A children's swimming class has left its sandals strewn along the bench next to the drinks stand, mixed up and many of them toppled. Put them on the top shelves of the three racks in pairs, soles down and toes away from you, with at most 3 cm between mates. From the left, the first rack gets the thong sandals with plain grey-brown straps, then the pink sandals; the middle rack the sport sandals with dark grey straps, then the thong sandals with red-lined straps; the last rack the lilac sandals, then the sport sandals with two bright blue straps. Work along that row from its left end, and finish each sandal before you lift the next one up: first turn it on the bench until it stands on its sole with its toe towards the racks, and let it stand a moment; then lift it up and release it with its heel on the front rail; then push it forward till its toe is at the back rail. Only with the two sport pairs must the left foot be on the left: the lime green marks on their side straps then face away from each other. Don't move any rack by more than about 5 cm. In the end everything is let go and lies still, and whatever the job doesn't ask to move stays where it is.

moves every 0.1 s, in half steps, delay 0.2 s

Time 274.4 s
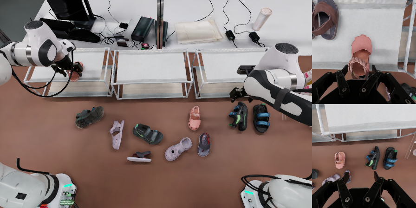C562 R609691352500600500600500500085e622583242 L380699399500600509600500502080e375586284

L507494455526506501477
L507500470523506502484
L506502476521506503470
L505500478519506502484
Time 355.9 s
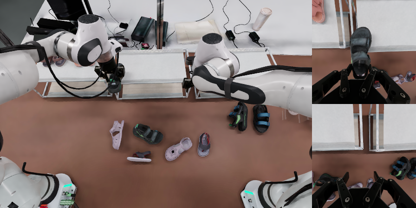C562 R547695374502600502600498503085e611594279 L450685387503600497600497499059e390589285

R345504593496502505500 L545502586496492505490
R359504586496502505500 L531502569497492503490
R391502567 L513498550498492504490
R418500551 L500494535498492504490
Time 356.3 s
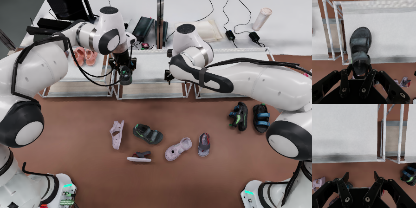C562 R525695386502600501600498503085e598609293 L461688399501600496600499499058e400599298

R448496534 L490486522498492504490
R469492519 L485482515499490502490
R481488509 L480480511499490502490
R486486502 L479480508497490501490
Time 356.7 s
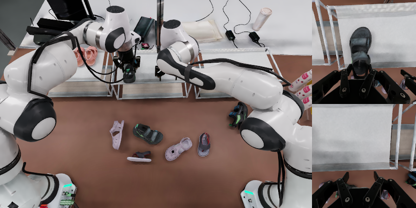C562 R517697392502600500600498503085e591622300 L463690403501600496600499498058e403604302

R489486500 L479480508497492501490
R489488500 L480482506497492503490
R490494498 L482484505499492502490
R491498496 L489490504
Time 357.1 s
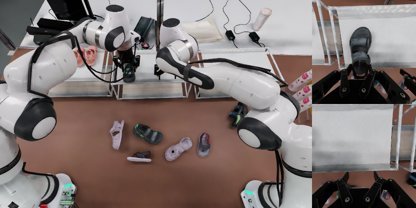C562 R516696393501600500600499503085e590623301 L462689403501600495600499500058e403604303

R493502497 L495496502
R495502498
R496502498
hold
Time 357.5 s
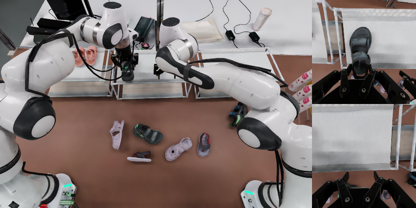C562 R516695393501600500600499503085e590623301 L461687404501600495600499503058e402604303

L496500500
L496500500
L496500500
L496500500
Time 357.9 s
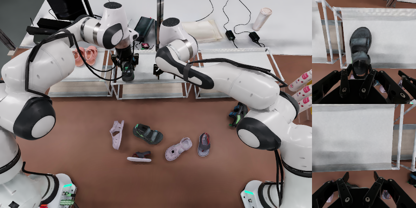C562 R515696392500600500600500502085e590624301 L461687404501600494600499503058e402604303

hold
hold
hold
hold
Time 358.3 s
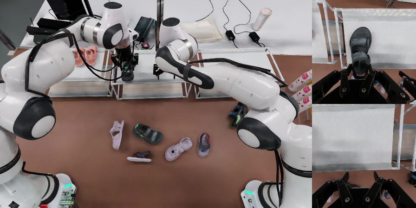C562 R515696393500600499600500502085e590624301 L461687404501600495600500503058e402604303

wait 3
R500502500 L501504498
R502506501 L501506498
R504518500 L503516499
R506528501 L504524500
R506540501 L506532501
R505546502 L507538503502502501490
R504546502 L506534507
R502542501 L507530508
R500534500 L505522509
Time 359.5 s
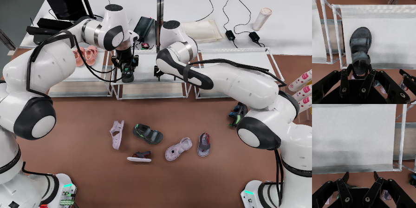C562 R516701393500600499600500502085e590624301 L461691403500600494600500502058e403604303

R500530500 L505516509
R500526500 L505514509503500499527
R500528500 L505514509503500499527
R503530499 L507512494507500499527
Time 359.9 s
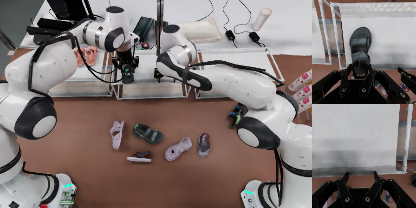C562 R516704393500600499600500502085e590624302 L461692403499600494600501502058e403604303

R503532499 L505512478512498499520
R503532497 L504506438522494501507
R503532497 L497496398530490502500
R503532497 L491486378534488502500
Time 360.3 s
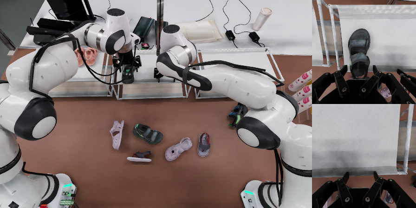C562 R516704393500600499600500502085e590624302 L463694403500600500600500503085e402602300

R503532497 L484480368535488500500
R503532497 L480484397533490499495
R503532497 L477490433530490500495
R503532497 L478498466526490501482
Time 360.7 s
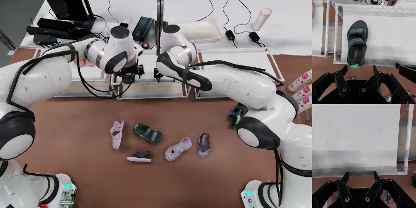C562 R516704393500600499600500502085e590624302 L466692389497598519600501509085e398592287

R503532497 L484504486522490501487
R503532497 L488506497519492502471
R503532497 L491506500517492501483
R503532497 L492502507515494500472
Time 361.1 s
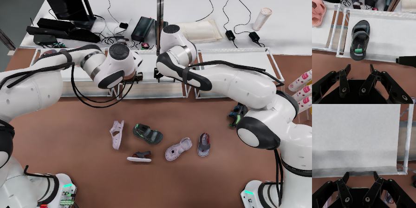C562 R516704393500600499600500502085e590624302 L465693385495595532599501513066e394588280

R503532497 L492500512513494499487
R503532497 L490498533509496500488
R503532497 L488498552504496500500
R503532497 L486500575
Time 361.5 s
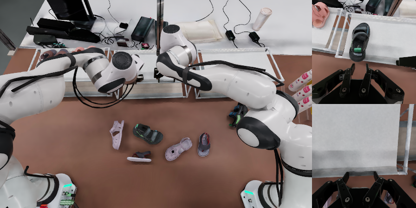C562 R516704393500600499600500502085e590624302 L466694386494592538599500515038e395588280

R503532497 L489502598
R503532497 L493504613
R503532497 L494510620
R503532497 L498512607
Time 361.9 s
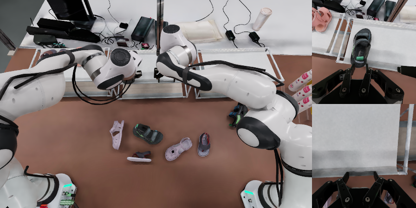C562 R516704393500600499600500502085e590624302 L463692395493591540599500516037e396590283

R503532497 L499510591
R503532497 L502506573
R503532497 L502504560
R504532495 L501502547
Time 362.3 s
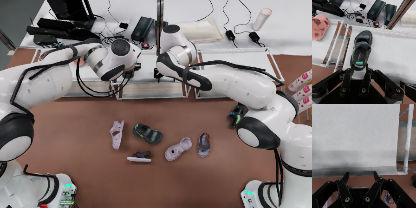C562 R516704393500600499600501502085e590624302 L462694407493591541599500516037e400594289

R504532495 L501500538
R504532495 L500500529
R504532495 L499502522
R504532495 L499502517
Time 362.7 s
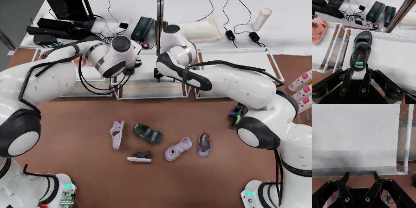C562 R516704393499600499600501502085e590624302 L463694411494591541599500516037e401596292

R504532495 L497502516
R504532495 L495502515
R504532495 L496502514
R504532495 L496502514
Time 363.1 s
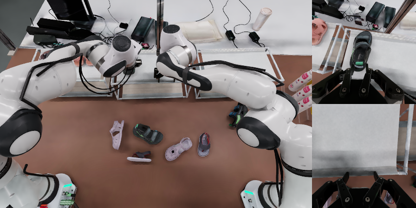C562 R516704393499600499600501502085e590624302 L463694412494591541599499516037e402596292

R504532495 L497502512
R504532495 L499502506
R504532495
R504532495
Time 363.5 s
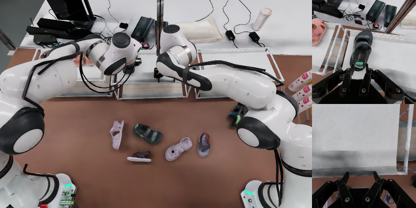C562 R516704393499600499600501502085e590624302 L463694413494592539599500516037e402597293

R504532495
R504532495
R504532495
R504532495
R504532495
R504532495
R504532495
R504532495
R504532495
R504532495
R504532495
R504532495
R504532495
R504532495
R504514495 L498498495
R505496494 L500498491
R505472489 L498492479500500500506
R506450487 L499486467500500500506
R514432484 L497470442500502500508
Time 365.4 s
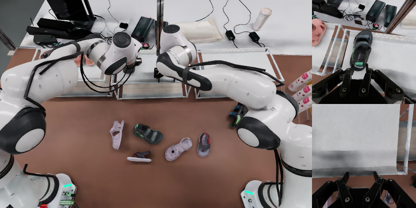C562 R515704393499600499600501502085e590624301 L463694413494592539599500516037e402597293

R523422482 L496454421
R556442488 L494460401499518502505
R585464496 L493472389499534502500
R607494502 L494504381497560503508
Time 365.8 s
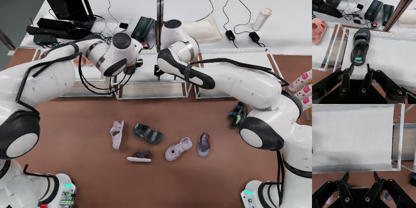C562 R517695393499600501600501501085e592621300 L466689406496592539599499513045e399593288

R616510501 L498532381497578501505
R591514497 L504552379496588498509
R568512491 L505560382496592498505
R538506484 L506558384496592500509
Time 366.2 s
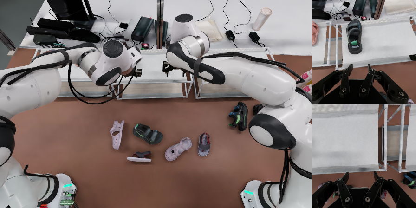C562 R531695396500600499600500500085e597615299 L467691389507593535598501478053e393587280

R517500481 L507552387497592501505
R508498482 L510548390499592502509
R507496485 L510546390501592503505
R506496487 L509546392501592503509
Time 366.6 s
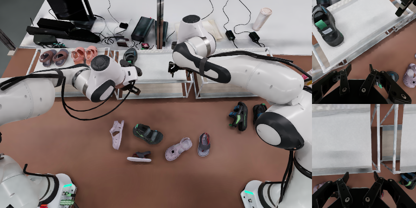C562 R535696396500600499600500500085e600612298 L469701372522595523575498434063e389585276

R506496487 L510546395503592503505
R506498487 L509546397503592503509
R506500487 L509546397502592505505
R504504491 L508546394502592505509
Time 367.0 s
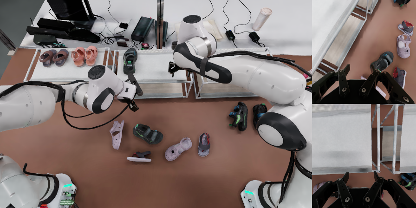C562 R535695395499600500600501502085e601611297 L472709356529595509535498406072e388584274

R502506496 L509546397502592505505
R500506500 L509542407502582505508
R498504504 L507540420502572505500
R498500504 L506532443500552504500
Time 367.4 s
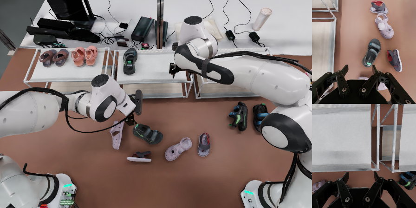C562 R536695394500600499600500503085e601609296 L473716340527596496488500401081e389584273

R498500505 L506526461501536503500
R498500505 L505518480499520502500
R498500505 L504512491499510502500
R496500505 L502510496
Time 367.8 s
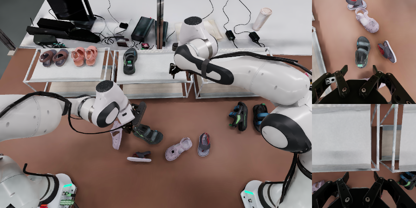C562 R536695394500600500600500503085e601609296 L474720332525597491466500406084e390585273

R496500505 L503508499
R496500505 L503508499
R496500505 L503508499
R498500504 L503506499
L501504503
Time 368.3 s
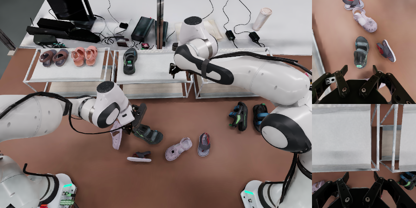C562 R536695394500600500600500503085e601609296 L474720331524597490464500407084e390585273

L501502507
R499504502 L501500507
R499504502 L502498505
L505498504
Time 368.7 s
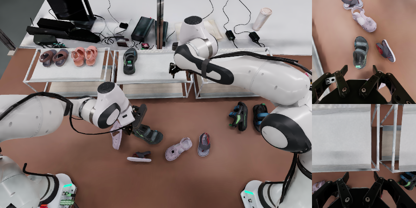C562 R536695394500600500600500503085e601609296 L474721331524597490464499407084e391585273

L503498503
hold
hold
hold
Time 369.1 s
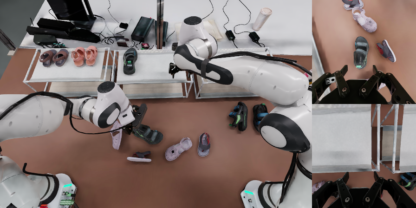C562 R536695394500600500600500503085e601610296 L474721332524597490464500407084e391585273

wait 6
L501500503500502500500
L500500504
L502504510500508500500
L502510514500512500500
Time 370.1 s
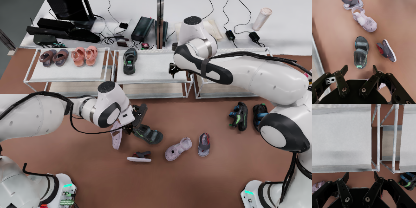C562 R536695394500600500600500503085e601610296 L474721332524597490463499407084e391585274

L508530512501512498500
L513548510501512498500
L518570504501508498500
L526586501
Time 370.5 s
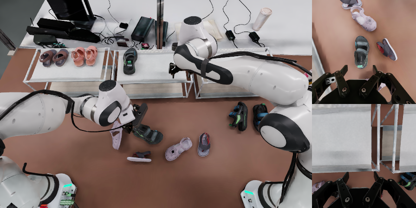C562 R536695394500600500600500503085e601610296 L474723333523597489459499409084e393586276

L529586498
L531580494
L528560497
L525542498
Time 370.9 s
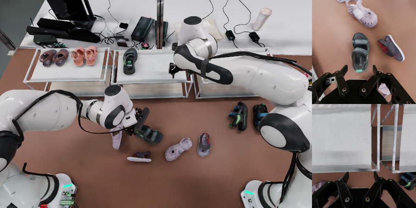C562 R536695394500600500600500503085e601610296 L476735332521597488457498410084e398590282

L520524500
L515512500502500495500
L513504501502500495500
L511502500502500495500
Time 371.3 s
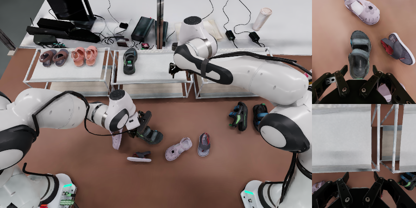C562 R536695394500600500600500503085e601610296 L478741332521597487457498410084e402593286

L509500500502500495500
L509502500
L509502500502498495460
L509502500502498495460
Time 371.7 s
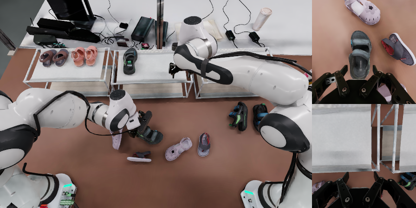C562 R536695394500600500600500503085e601610296 L478741332521597488457498410084e402594287

L507502499502500496460
L503502497501500498460
L502502496501500498460
L502502496503500499460
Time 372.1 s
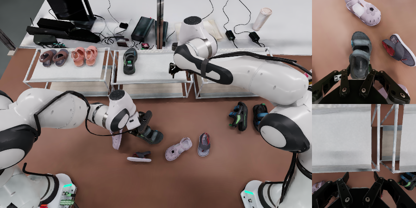C562 R536695394500600500600500503085e601610296 L479741333523597488457499410058e403594287

L502502496503500499460
L500502496
L500502496
L500502496
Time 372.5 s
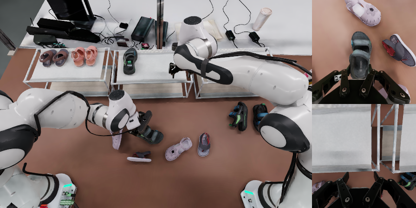C562 R536695394500600500600500503085e601610296 L479741333523597488457499410058e403594286

L500502496
L500496496
L500490496
L499478497502494501490
L501466498502488501490
L504462502500466500490
L502460505500446500490
L498464510499428502490
L493468510501416503490
L491472511501410503490
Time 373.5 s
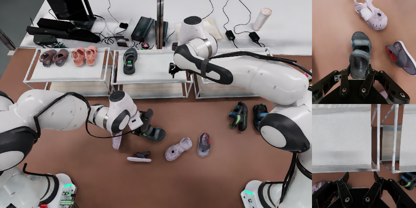C562 R536695394500600500600500503085e601610296 L482739334526596493477500403058e404593285

L491474511501410503490
L489474510501410503490
L490474513499410502490
L489476515499408502490
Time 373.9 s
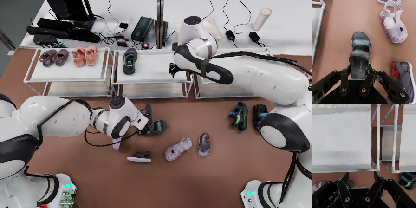C562 R536695394500600500600500503085e601610296 L484739336526597506523499403058e406593281

L491476516499408502490
L492478518502408501490
L494482519502410501490
L495488520501410503490
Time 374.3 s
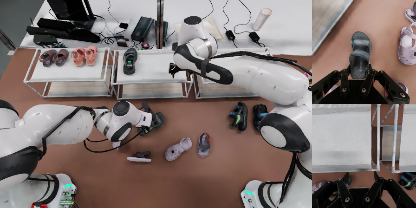C562 R536695394500600500600500503085e601610296 L485737338520597516566499425058e410593275

L495494522500408504490
L499496526499410506490
L503494532499410506490
L502498534502424505490
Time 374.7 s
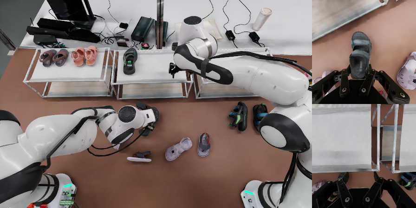C562 R536695394500600500600500503085e601610296 L485736338512597523593497463058e415594268

L501502533502436505490
L494510528502456505490
L492516523501472507490
L489512519499484506490
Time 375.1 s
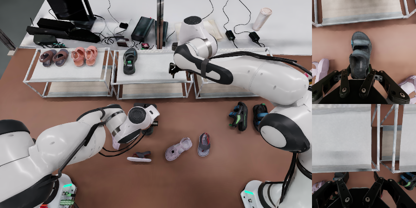C562 R536695394500600500600500503085e601610296 L487738340504597525600497495058e420598264

L491506516499488506490
L492498512498492504490
L493494510498492504490
L493492510498492504527
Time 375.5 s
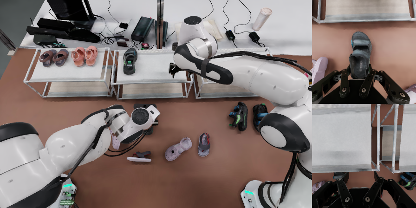C562 R536695394500600500600500503085e601610296 L487740341502597526600498499058e423600263

L493492510498494504527
L493492510498494504527
L493494510498494504521
L491494509498494504508
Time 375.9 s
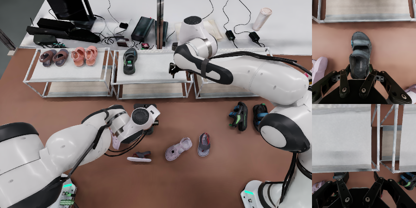C562 R536695394500600500600500503085e601610296 L487740341502597526600498499076e423600263

L491496509
L493498506
L495500502
hold
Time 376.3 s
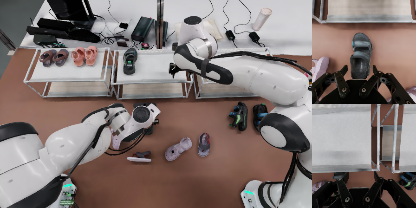C562 R536695394500600500600500503085e601610296 L486739342500597525600499502084e423600263

hold
hold
hold
hold
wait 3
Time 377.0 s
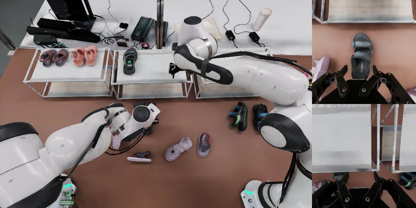C562 R536695394500600500600500503085e601610296 L486740342500597525600500502084e423600263

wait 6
L501502498498500499500
L499502497496502500500
L500506496491504500500
L501510494485506500500
L505508494483508499500
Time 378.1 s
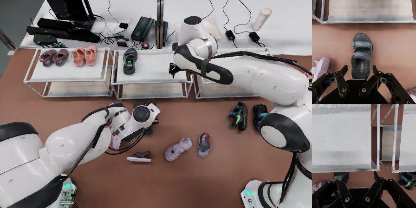C562 R536695394500600500600500503085e601610296 L485740342499597525600500502084e423600264

L510502493484508497500
L512496492488506497500
L513492490491504496500
L515492487493504497460
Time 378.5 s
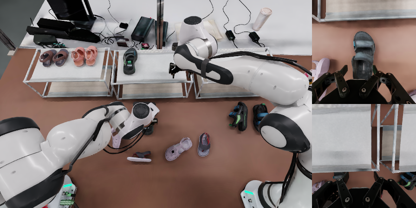C562 R536695394500600500600500503085e601610296 L484742343498598520600502499084e423600267

L515492487493504497460
L514492489493502497460
L506494492495502498460
L502496495496502498460
